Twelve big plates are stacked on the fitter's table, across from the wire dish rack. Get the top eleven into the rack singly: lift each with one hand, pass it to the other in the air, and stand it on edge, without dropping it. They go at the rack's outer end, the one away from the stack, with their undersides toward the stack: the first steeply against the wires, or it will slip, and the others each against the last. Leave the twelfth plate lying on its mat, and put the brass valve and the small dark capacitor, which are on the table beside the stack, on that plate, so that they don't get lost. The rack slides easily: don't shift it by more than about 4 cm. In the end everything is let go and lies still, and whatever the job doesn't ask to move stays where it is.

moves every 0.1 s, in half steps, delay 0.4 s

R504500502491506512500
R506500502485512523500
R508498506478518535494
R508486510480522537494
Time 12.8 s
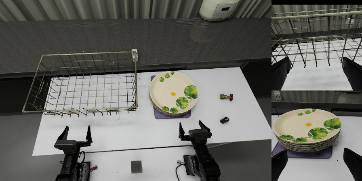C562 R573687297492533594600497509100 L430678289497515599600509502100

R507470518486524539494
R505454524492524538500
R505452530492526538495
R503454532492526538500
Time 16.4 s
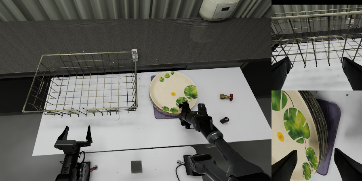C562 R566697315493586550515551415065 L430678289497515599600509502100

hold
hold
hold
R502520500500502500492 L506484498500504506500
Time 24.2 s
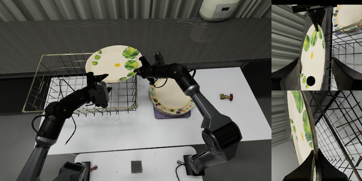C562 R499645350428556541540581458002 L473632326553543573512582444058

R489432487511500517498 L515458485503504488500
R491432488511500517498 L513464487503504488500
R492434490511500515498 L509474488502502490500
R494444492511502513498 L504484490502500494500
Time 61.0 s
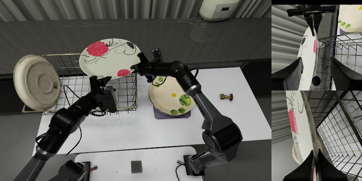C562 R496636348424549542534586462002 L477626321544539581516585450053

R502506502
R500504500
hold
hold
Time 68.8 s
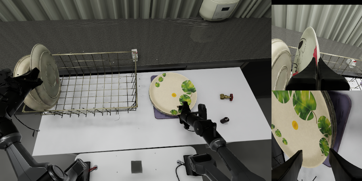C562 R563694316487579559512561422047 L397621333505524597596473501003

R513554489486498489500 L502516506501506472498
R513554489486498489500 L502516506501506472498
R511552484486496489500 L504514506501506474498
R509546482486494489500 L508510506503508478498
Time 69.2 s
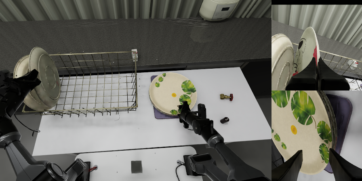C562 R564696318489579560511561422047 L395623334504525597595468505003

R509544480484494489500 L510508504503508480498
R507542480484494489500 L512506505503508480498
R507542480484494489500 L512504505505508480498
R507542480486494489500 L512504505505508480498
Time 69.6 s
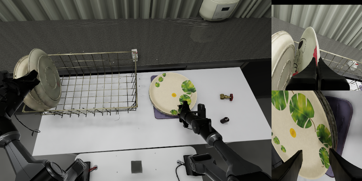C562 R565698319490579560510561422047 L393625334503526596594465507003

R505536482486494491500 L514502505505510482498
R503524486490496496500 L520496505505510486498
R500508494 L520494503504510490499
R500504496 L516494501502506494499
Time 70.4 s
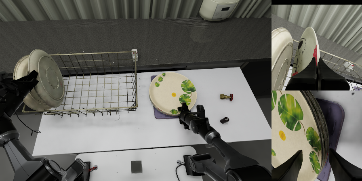C562 R566703317492583555515556418047 L393625334507524597591458504003

hold
hold
hold
R500516496498500498500 L476516503496508506498
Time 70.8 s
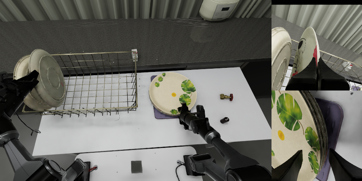C562 R566703316492583555515555418047 L394625334508525597590458504003

R502534492496500498500 L450530506492518510499
R502534494 L450528504491518512499
R498532502 L454524502492518510499
R498532510 L464522502492520508499
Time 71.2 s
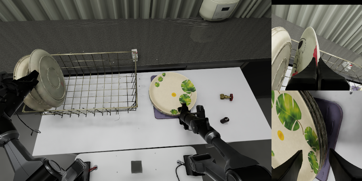C562 R566703316492584554514555417047 L394626334509525596590457503003

R498530508504496500500 L482524501496518506499
R498530502 L494526496498514506499
R503534476 L494514494500506506514
R508540454496498498500 L484514495500502504510
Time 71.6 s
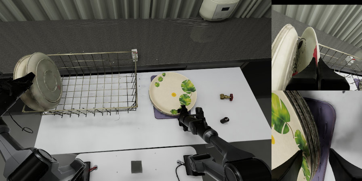C562 R566708316493584554513554417047 L384632336517531594591458497003

R511534442498498498500 L472512497498498502505
R511528434498498498500 L466508496498496502500
R514524425496498498500 L462504494498494504500
R514524421494500498500 L460502492498494506500
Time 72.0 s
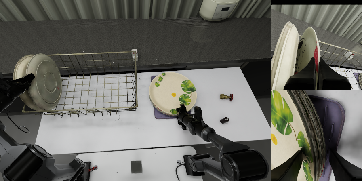C562 R566710318491580560513560421047 L383634336521531593591460492013

R513522433496500498491 L464496492498494506500
R510518448500500498491 L466494492496496506500
R508518460502500500480 L472492493496496506500
R505516468504498500484 L476492493494496506500
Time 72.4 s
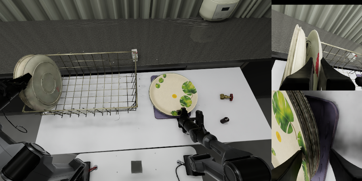C562 R566708314490574567513568427048 L378634336518531593592461495012

R503506480504498500477 L478478491494494508500
R501496488504498500483 L480464491494492508500
R501498486500498498487 L482444489494488506506
R503502484496498498495 L486432489494484504506
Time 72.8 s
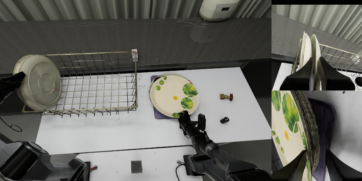C562 R567705312489566574511575435026 L373631336514530594593464497012

R501502486 L486428491494482502500
R501504488494498498494 L516446493495490512500
R501504488494498496494 L546464494497502524500
R500506490492496496495 L552482496497506528500
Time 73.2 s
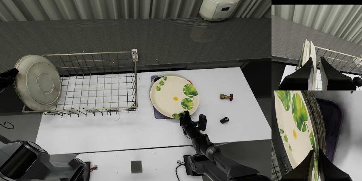C562 R567702312488562578510579439006 L370621336509532594594467502017

R501496488496496496496 L562484495499508532506
R501486486500498496496 L566488493498508536506
R501482488502496496496 L552492496501506532500
R502462510508502500497 L546494496501504532500
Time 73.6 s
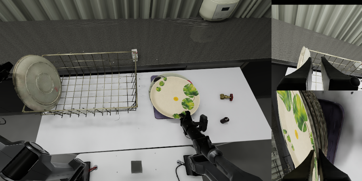C562 R567700312488561579509579440004 L376612335507533594596473502017

R501442530512506507497 L544498498501504532500
R500426546516508511497 L546500500500504534500
R500414550519508513498 L548500500502506534507
R498400554523508515498 L548502498502504534507
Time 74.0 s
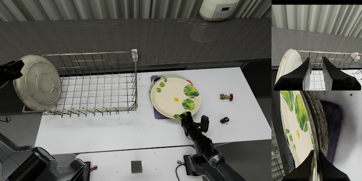C562 R567697310488560579510580441003 L389609335511533594599487493023

R495382560531508515498 L546504500502504534500
R491366564535504514498 L544508500502504534500
R487360561537502512498 L542510500502504534500
R483360557535500512498 L540512502503504532500
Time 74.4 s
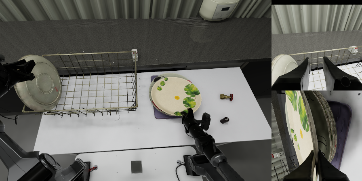C562 R567692314489561579502579439002 L402608334515534593599503483029

R476360553534496512498 L538512502505504532507
R470360551534492512498 L536514502505504532507
R466358548534490512498 L536516502504504534500
R458362546532484509498 L534516504504504534500
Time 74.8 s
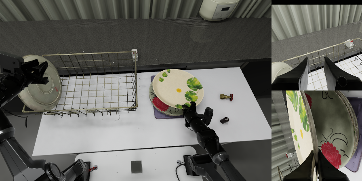C562 R566679320489554583496583445002 L415608333519535592595518474029

R452366546530480507498 L534516504506504534500
R450370544528480507498 L532516505509504532500
R444374543526478505498 L530518505509506532506
R442380541524478503498 L530518507511506533506
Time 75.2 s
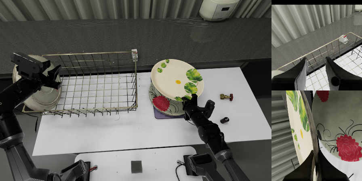C562 R562666325483549586493586450002 L427609331523536590588532464035

R442384539524478501498 L530516507511506533500
R436392537522476501498 L530516507513506533500
R432398537520474501498 L528516509512506535500
R430400537518474501498 L528516511514504535500
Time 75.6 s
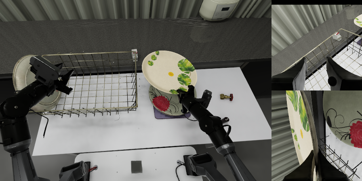C562 R551654330469546583498587451002 L439612328529538588578544456040

R426406535518474503498 L530514511515506533507
R422410532516474503498 L532514511517506533507
R425414529516476505498 L528510511517506531500
R423418528516474505498 L529510513519506529500
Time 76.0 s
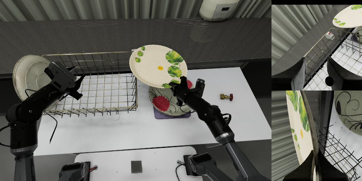C562 R540647335456546577508587452002 L449615326534540585566555448041

R421420528516474507498 L531510513521508529500
R421420524516474507498 L531508513523508529500
R419424522514474509498 L531506513525508529507
R417426520512474509498 L533506514525510529507
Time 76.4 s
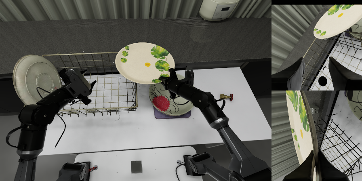C562 R527643339445549568519586452002 L459619323538542582552564443047

R421428518512474511498 L533504514525510527500
R444426509513482513498 L517496519523504519500
R454426506513486513498 L513494521523502517500
R456424504513488515498 L511494523523500517500
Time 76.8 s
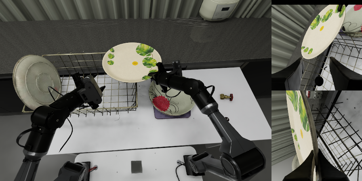C562 R514643344436553556529584454002 L468623320542544579537572441053

R456422504513490515498 L511494523523502517500
R462422500513490515498 L509492524521500515500
R468420497513492517498 L507490526521500513500
R474420495515494517498 L505490526521498513500
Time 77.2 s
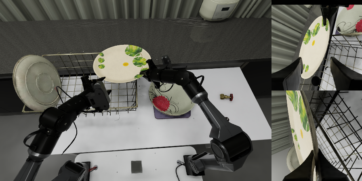C562 R506645347432556547536582455002 L474625318545545577527576441053

R474422493513494517498 L503492528521498513500
R474422491513494517498 L503492530522498511500
R474422491511494517498 L503492530522500511500
R474422491511494517498 L505490530522500511500
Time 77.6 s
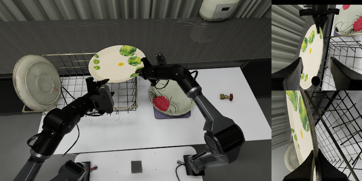C562 R501645349430557543538581456002 L476626317546545577522578441053

R481422487511496517498 L501488530522498511500
R485422483511498517498 L499488530520498511500
R489422481511498517498 L497488532520496509500
R491422482511498517498 L495488532520496509500
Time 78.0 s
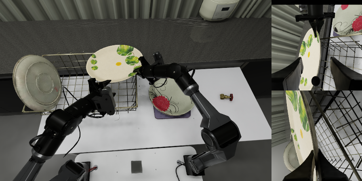C562 R499645350428557541540581457002 L478626316546545576520579442053

R491422484511500517498 L495488532520496509500
R493422484511500517498 L495488532520496507500
R495428486511500517498 L495486528518496507500
R498436490511502515498 L495486520514496505500
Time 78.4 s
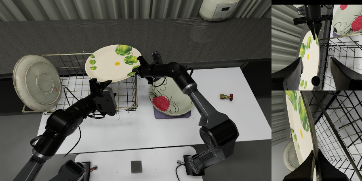C562 R498645350428557540540581458002 L478627316547545576518579442053

R500456496510502508498 L495488512510498502500
R502480504506502504498 L496490506506498502500
R502496506 L498494504
R502504506
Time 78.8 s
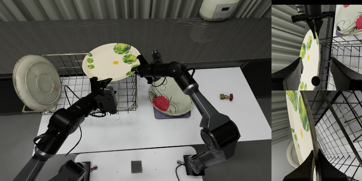C562 R497639348425552541536584460002 L478626319544542579517583446053

R502506504
R502506504
R502506504
R500506502
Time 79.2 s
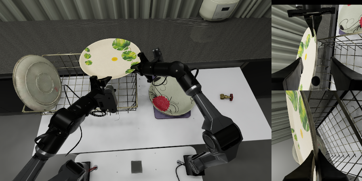C562 R496636348424549542534586462002 L477626320543541580517584448053

R500506500
R500506500
R500506502
R500504500
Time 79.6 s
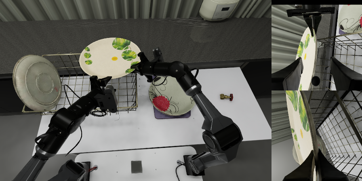C562 R496635348424549543534586462002 L478625320543541580517584448053

R500504500
hold
hold
hold
